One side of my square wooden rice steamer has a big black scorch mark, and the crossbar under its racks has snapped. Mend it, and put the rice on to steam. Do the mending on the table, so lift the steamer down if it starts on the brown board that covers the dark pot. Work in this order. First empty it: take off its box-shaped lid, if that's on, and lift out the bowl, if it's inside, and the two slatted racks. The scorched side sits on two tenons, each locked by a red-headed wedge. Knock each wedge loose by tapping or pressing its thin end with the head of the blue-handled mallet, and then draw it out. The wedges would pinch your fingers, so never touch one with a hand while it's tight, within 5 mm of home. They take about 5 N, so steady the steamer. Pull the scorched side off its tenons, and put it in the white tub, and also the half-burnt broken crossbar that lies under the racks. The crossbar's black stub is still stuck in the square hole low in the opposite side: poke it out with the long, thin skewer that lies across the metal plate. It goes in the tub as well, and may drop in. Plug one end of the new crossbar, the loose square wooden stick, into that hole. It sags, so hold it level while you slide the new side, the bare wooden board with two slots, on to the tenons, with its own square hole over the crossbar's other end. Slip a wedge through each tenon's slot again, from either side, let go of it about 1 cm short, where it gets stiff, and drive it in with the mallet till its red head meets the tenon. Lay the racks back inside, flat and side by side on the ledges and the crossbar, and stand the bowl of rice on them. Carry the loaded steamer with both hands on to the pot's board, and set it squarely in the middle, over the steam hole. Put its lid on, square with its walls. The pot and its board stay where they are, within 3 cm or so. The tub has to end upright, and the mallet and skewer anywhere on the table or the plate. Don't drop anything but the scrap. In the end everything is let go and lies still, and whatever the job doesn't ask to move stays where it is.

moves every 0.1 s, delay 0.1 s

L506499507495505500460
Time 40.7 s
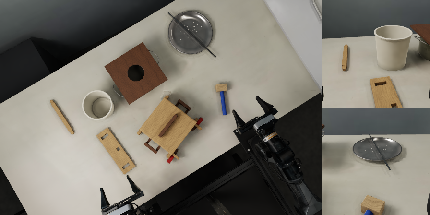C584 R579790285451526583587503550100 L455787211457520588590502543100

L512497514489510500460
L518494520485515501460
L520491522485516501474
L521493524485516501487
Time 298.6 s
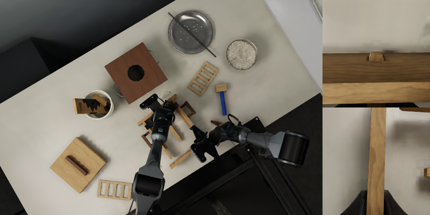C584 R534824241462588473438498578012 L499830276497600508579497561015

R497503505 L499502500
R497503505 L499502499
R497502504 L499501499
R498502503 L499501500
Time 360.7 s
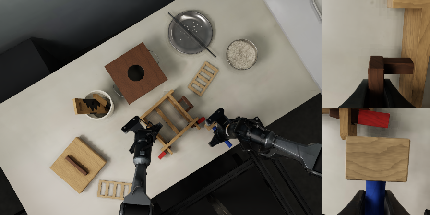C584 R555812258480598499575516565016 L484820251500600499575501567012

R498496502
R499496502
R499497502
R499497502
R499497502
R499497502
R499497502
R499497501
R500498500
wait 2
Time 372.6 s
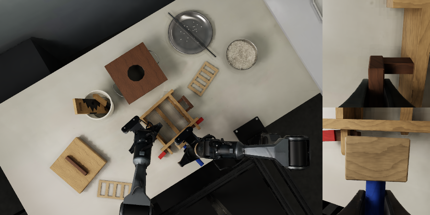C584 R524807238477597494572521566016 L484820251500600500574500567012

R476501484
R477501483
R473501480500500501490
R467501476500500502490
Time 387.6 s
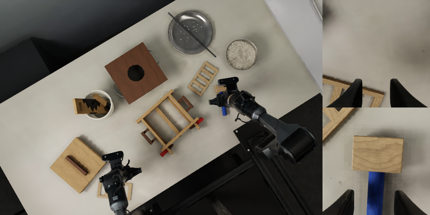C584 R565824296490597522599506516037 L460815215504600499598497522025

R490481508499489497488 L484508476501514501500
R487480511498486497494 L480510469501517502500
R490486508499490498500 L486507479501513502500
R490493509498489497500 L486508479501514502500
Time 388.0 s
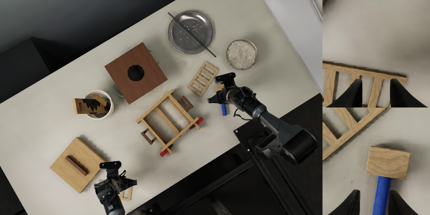C584 R562818298491598519596504527026 L456818206504600499600496508025

R488497511498488496500 L483509475501515503500
R485497515498485496500 L480511468500517503500
R483497518497482496500 L486507479500513503500
R481498520496480495500 L492503491500508502500
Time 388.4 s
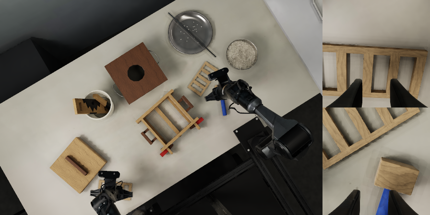C584 R558818302493599514592501540026 L451820197503600499600497495025

R480499522496478495500 L496501500501504502500
R480499522496477495500 L497501502
R486499515497484497500 L497501502
R488499513497486497500 L497500502
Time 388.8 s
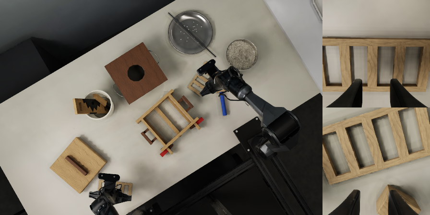C584 R552818309495600508579499561026 L450821195502600499600498491025

R489500513497487497500 L498500501
R488500514498486497500 L498500502
R492500510499490499500 L498501502
R493499508499492499500 L498501501
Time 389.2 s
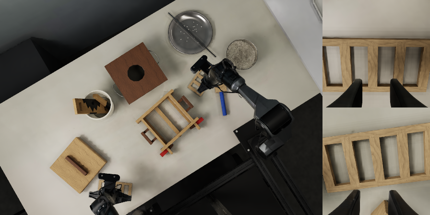C584 R548819313498600504569499572026 L450821195502600499600498491025

R493499507499493499500 L498501501
R493499508499493499500 L498501501
R493499508499493499500 L498501502
R493498508499493499500 L498501502
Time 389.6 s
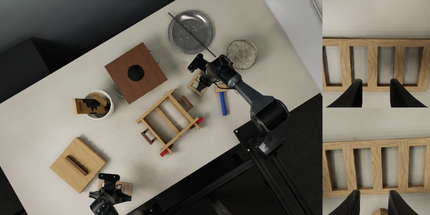C584 R547820315499600502563499578026 L450821195502600499600498490025

R493498508499493499500 L498500501
R495498506500495499500 L498500501
R497498503500497500500
R498497502
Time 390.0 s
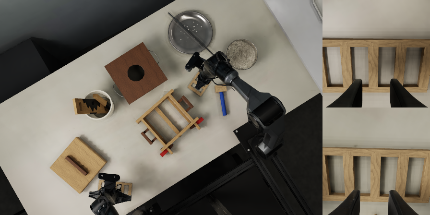C584 R545821317500600500558500582026 L450821195502600499599498490025

R498497502
R498497502
R498497502
R498497502
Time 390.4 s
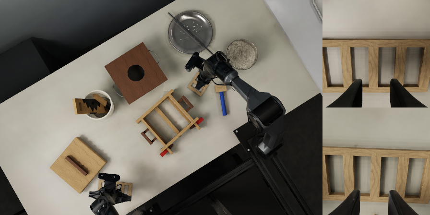C584 R545821317501600500557500582026 L450821195501600499599498490025

R498497502
R498497502
R498497502
R499497501
R499498501
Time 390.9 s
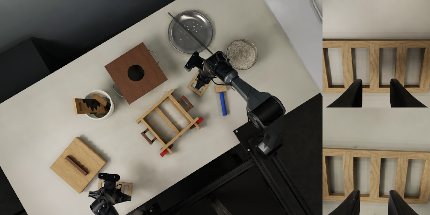C584 R545820317500600500557500582026 L450821195501600500599499489025

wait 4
R500514499 L499515500
R501529498 L498529499
R501531498 L499529498
R500527498 L500523498
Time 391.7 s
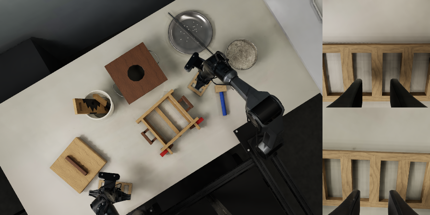C584 R545824317501600499557500582026 L449826196501600499599499489025

R499520499 L501518499
R499515499 L502514499
R499513499 L502510498
R499510498 L503507498
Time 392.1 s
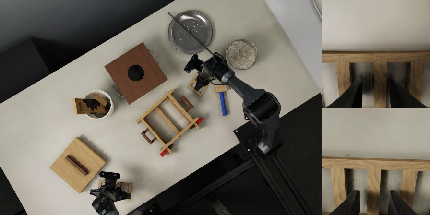C584 R545830317501600500557500582026 L448831196500600500599500489025

R499508498 L503505498
R499506498500499500481 L504503498499499499482
R499505497500499500481 L504503498500499499482
R499504497500499500493 L505503497499499498492
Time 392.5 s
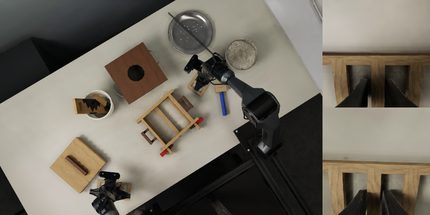C584 R545832317501600500557500582013 L448832196499600500599501489013

R499504498 L505503496
R499504498 L505503496
R499504497 L506503496
R500499498 L505499497
R500493498 L505494497
R500481498 L505482497
R500469498 L503471498
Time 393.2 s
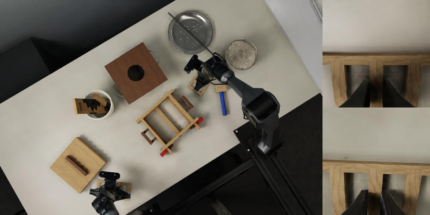C584 R545831317501600499557500582011 L448831196500600500599500489011

R499473500 L502476499
R499484500 L502486499
R500494500 L502494499
R500497500 L501496500
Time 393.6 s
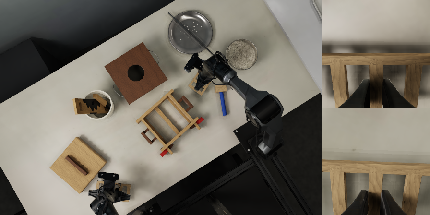C584 R545825317500600499557500582011 L448826196501600499599499489011

R500497500 L501497500
R500497500 L501497500
R500497500 L501497500
R500497500 L501498500
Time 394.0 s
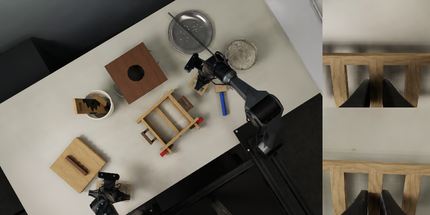C584 R545825317501600499557500582011 L448825196501600499599499489011

R500497500 L500498500
R500497500
hold
hold
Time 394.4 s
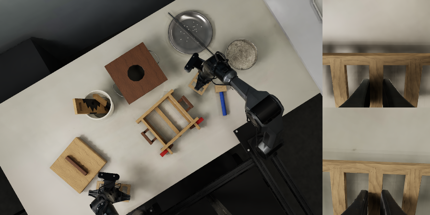C584 R545824317500600500557500582011 L448825196501600499599499489011

hold
hold
hold
hold
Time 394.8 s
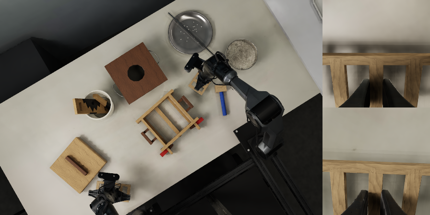C584 R545824317500600500557500582011 L448825196501600499599499489011

hold
hold
R494480493500503503490
R488460486499505506490
R478450476499507508490
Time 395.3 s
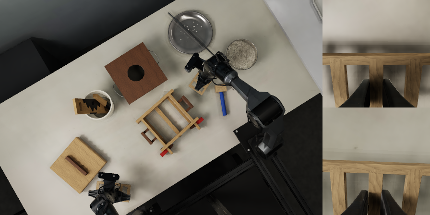C584 R545821316499600500558501582012 L448825195501600500599499489011

R469451469499508510490
R465466466498507508490
R465479467498505507490
R466487469498505506490
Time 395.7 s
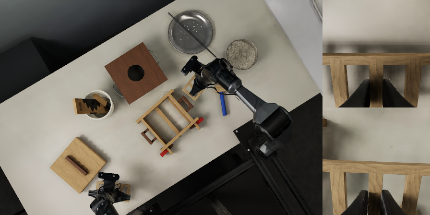C584 R536806307490600500563506577012 L448825195501600500599499489011

R466491470498504505490
R465492470497504505490
R465493470497504505490
R465492469497505505490
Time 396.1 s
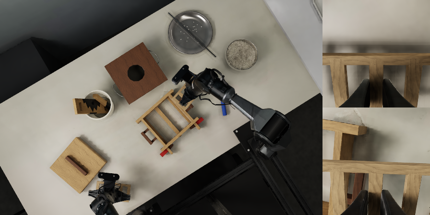C584 R526803297486599498565511575012 L448825196501600500599499489011

R465492469497505504490
R465492469497505504490
R465496469496504504490
R466500469495504503490
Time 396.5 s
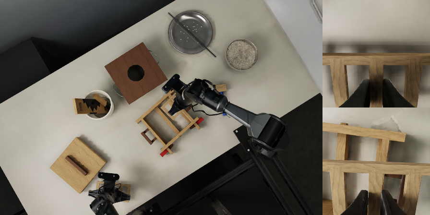C584 R515800286481598496568516572012 L448825196501600500599499489011

R469503471495504502490
R477503479496503501490
R481509485496503500490
R484514490495502499490
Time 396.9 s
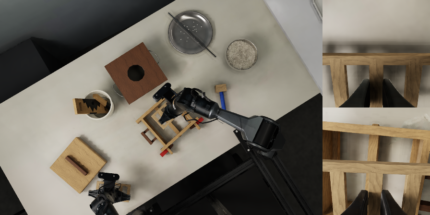C584 R507800278479598493570520569012 L448825196501600500599499489011

R485516492495502498490
R486514494496501498490
R488512494497501499490
R490510494497501499490
